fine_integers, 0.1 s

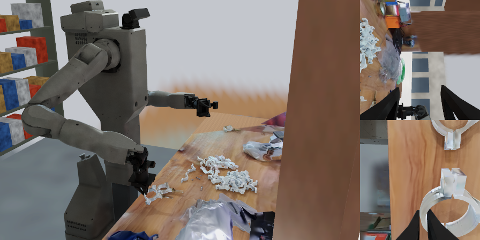R 365 -448 56, -2 26 -96, 100 3 -1, 9. L 485 141 258, 69 -73 1, -1 0 100, 49. Camera 971 -1650 883, -32 88 -34, 94 34 0
36527,-44761,5599,-20413,-21022,-2578,862,48457,14121,25801,14847,5875,5972,4892

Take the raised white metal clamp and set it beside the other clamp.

36985,-45758,4377,-21262,-22085,-1101,0,48448,14270,25754,14873,5862,5984,5048
